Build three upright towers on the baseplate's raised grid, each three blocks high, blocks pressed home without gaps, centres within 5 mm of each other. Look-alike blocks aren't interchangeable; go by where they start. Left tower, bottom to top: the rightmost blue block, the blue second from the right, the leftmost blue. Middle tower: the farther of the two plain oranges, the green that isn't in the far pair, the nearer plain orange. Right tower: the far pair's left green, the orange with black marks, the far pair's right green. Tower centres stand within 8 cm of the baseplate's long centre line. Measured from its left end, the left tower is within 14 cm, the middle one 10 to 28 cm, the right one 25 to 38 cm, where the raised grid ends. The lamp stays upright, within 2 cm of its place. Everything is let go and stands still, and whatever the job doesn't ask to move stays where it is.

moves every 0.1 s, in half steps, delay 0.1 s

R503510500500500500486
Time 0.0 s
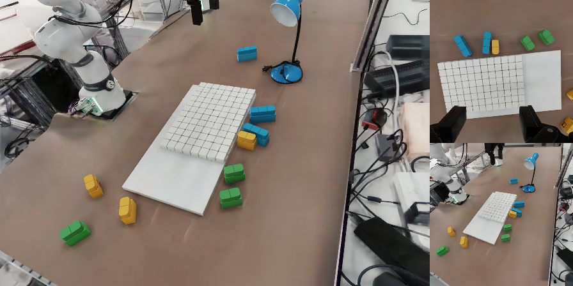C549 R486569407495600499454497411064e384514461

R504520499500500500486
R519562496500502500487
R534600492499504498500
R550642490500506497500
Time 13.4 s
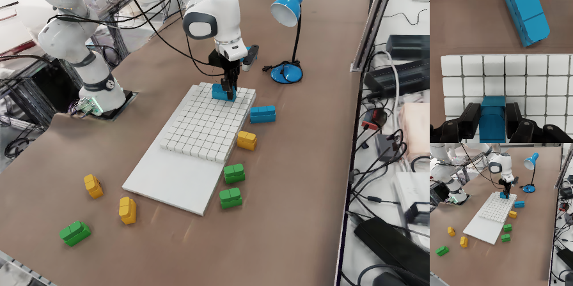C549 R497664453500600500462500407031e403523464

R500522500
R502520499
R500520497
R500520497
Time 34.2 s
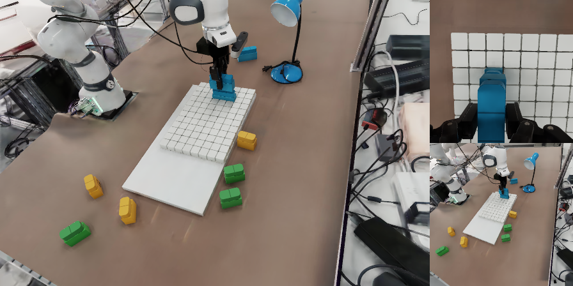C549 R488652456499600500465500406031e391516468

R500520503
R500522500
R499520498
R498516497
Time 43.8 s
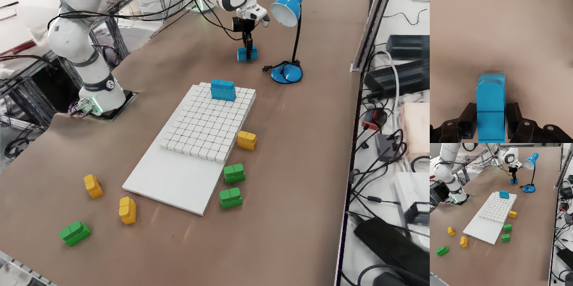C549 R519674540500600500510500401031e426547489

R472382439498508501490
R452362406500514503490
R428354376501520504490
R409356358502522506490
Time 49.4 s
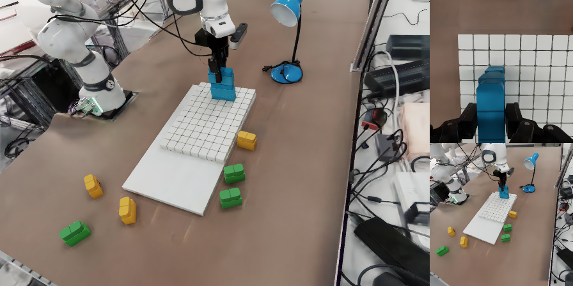C549 R488646457499600500464499407031e386514469

hold
hold
hold
hold
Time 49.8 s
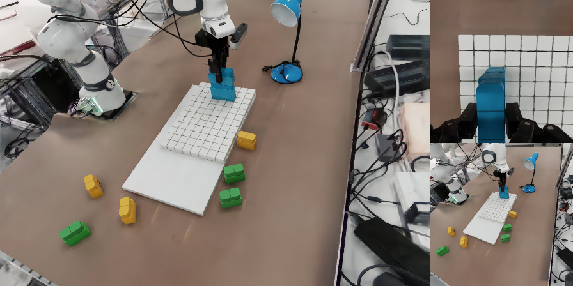C549 R488646457499600500464499407031e387514469

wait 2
R502506499
R502512499
R502518499
R499520498
R499522498
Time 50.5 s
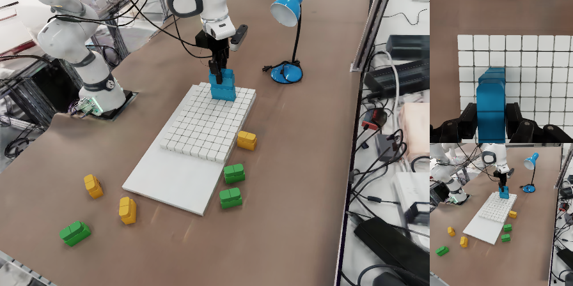C549 R488648457500600500464500407031e387515469

R500522497
R500520497
R499520496
R499520496
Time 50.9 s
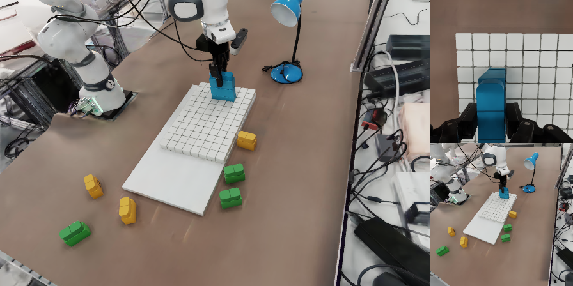C549 R488651457499600500464500407031e389515468

R499520496
R499524496
R499530496
R499530496
R499530496
R499530496
R499530496
R499530496
R499530496
R499530496
R499530496
R500514497500498500520
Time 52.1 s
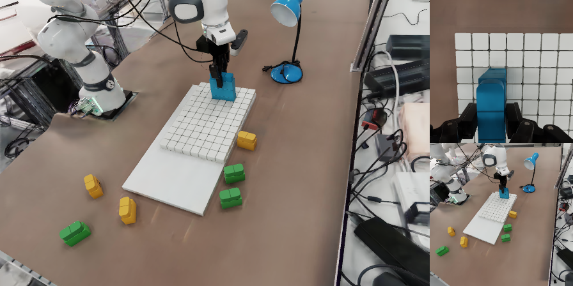C549 R488652457500600500464500407031e390515468

R500498500500498500520
R500490500500498500520
R500482500500498500514
R500446500500498500516
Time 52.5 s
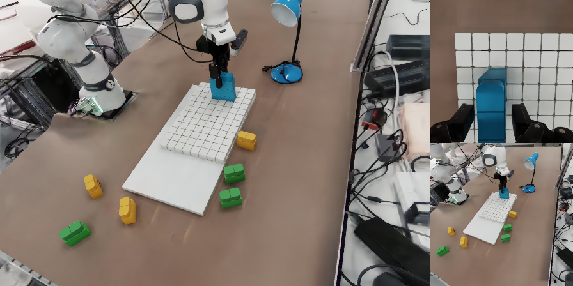C549 R488652457500600500464500407051e389515468

R500412500500498500512
R501382494500500500511
R499362488
R504384465
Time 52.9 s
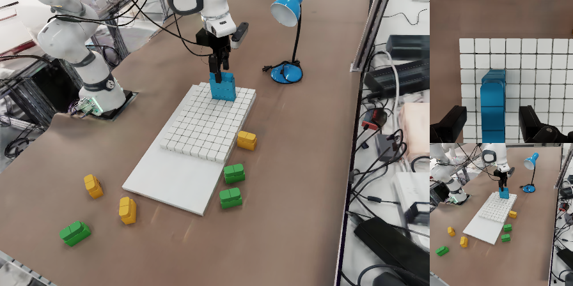C549 R489643456500600499464499407063e386514469

R510412443502502503500
R519452408504502502500
R530482383505502504500
R540516363505502504500
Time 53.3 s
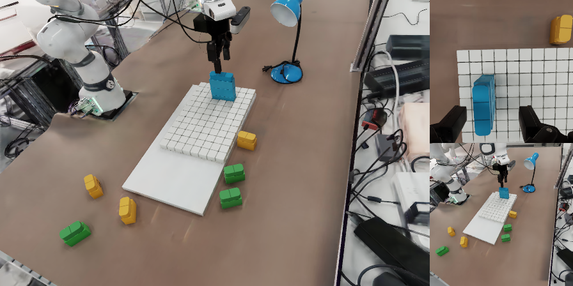C549 R491630447502600497461498408063e382513469

R548544357505502506500
R555580357505502506500
R561604355505502506500
R564620355
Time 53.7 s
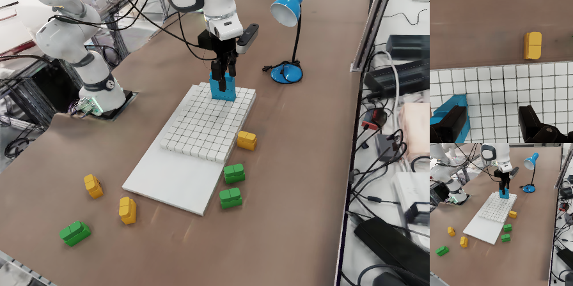C549 R495636426501600498457499410063e390517462

R565628357504500502500
R560616376
R554602395503500500500
R543566431
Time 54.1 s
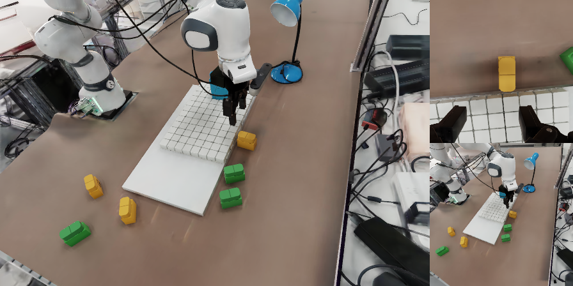C549 R501655406499600499454499411063e405528451

R535536459
R526510481
R520494493502494499500
R514488495502494499500
